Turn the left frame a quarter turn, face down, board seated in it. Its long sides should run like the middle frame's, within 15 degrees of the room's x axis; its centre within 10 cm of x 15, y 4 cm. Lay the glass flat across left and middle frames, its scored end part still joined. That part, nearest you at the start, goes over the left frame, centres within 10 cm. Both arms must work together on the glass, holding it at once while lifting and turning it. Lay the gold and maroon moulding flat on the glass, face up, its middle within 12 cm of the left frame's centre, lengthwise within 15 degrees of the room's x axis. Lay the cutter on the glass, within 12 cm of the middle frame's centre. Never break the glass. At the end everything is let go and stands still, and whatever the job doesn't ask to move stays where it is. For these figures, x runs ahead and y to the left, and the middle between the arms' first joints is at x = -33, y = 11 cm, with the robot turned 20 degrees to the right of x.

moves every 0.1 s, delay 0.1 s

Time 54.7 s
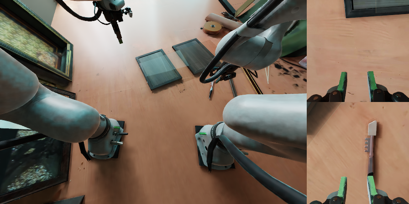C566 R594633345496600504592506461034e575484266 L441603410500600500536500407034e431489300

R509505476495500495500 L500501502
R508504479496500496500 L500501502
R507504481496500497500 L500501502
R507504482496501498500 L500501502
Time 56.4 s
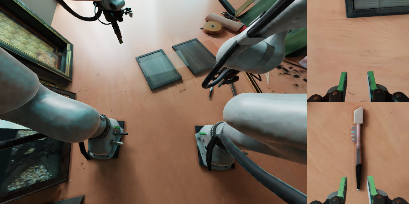C566 R597634339500600500592500461033e573484265 L441603410500600500537500407034e431490301

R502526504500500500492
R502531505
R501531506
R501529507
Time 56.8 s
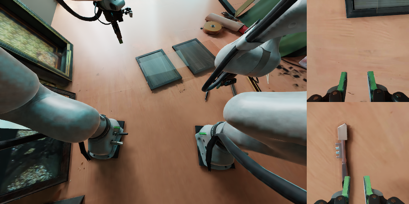C566 R598639338502600499592498462024e576484270 L441603410500600500537500407034e431490301

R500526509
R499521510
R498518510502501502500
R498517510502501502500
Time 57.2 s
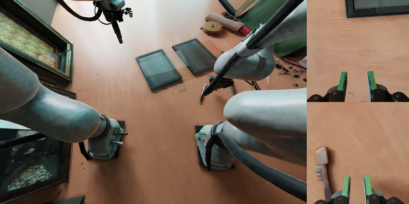C566 R599644338502600498592498462024e581486277 L441603410500600500537500407034e431490301

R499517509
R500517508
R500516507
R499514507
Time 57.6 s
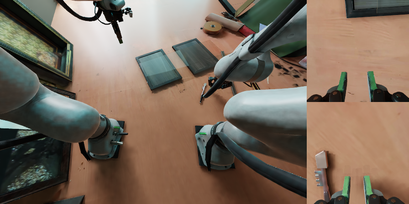C566 R599647338502600499592498462024e584487281 L441603410500600500537500407034e431490301

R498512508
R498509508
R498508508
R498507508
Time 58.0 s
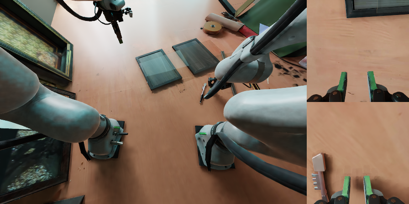C566 R599649338502600498592498461024e586487283 L441603410500600500537500407034e431490301

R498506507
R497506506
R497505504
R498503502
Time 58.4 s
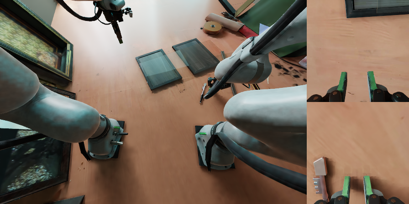C566 R599650340501600500592499461024e588488285 L441603410500600500537500407034e431490301

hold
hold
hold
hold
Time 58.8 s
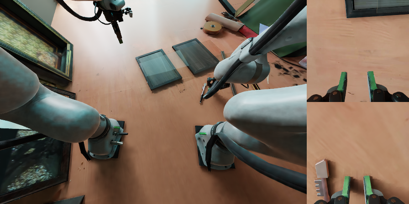C566 R598651340500600500592500461024e588489286 L441603410500600500537500407034e431490301

R500488499
R500478499
R492473495498500500500
R488470487495499500500
R477475479493499501500
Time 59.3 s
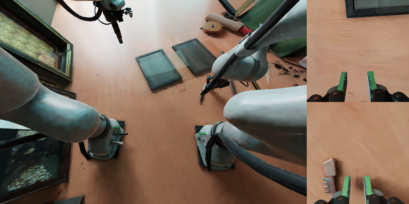C566 R596648341499600500591501459024e585487283 L441603410500600500537500407034e431490301

R469481473492499502500
R473487475493498502500
R474491475493498502500
R477493476494499502500
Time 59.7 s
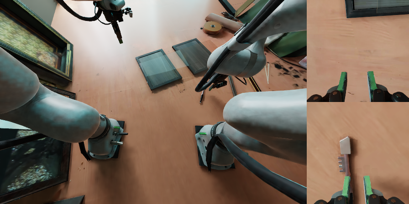C566 R588644337496600493591500459024e578485277 L441603410500600500537500407034e431490301

R482494480495500502500
R487498483496500501500
R491502486497500501500
R494507488
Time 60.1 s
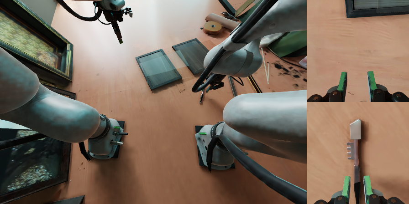C566 R583644334495599489592500460024e576485275 L441603410500600500537500407034e431490301

R495510489
R496509492
R497510494
R499511495
